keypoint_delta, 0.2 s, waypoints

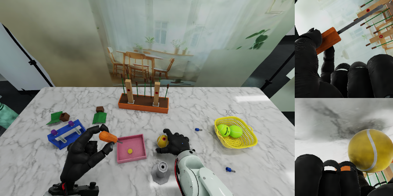R 86 600 241, -66 71 24, -36 -1 -93, 83, tips -32 -90 203, -22 -197 195, -10 -130 105, 7 -131 92, 23 -123 99. L -105 327 149, 89 -21 40, -41 -3 91, 18, tips -18 129 205, -27 162 189, -21 130 100, -12 126 85, 11 123 92. Camera 611, 0 74 68, 100 0 0

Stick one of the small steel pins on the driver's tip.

R512475498502501505500502496t500500500i500500500 L500500500508500483492499517t500500500i500501500l500500500
